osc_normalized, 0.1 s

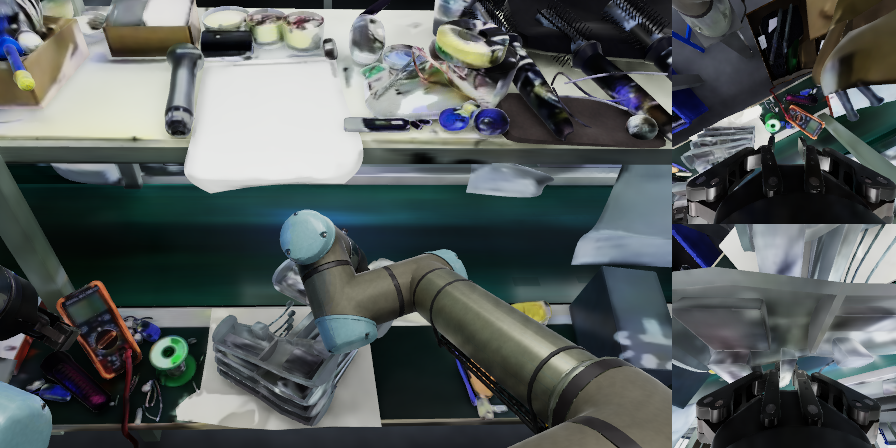R 568 -89 181, 41 -33 -85, 58 81 -4, 20. L 360 358 351, 35 -1 -94, 45 88 16, 41. Camera -4 -4 952, 68 -3 -73, -2 -100 2

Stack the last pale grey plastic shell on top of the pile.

[-0.071, 0.138, 0.002, -0.028, 0.051, 0.048, 0.99, 0.000, 0.000, 0.000, 0.000, 0.000, 0.000, 0.06]
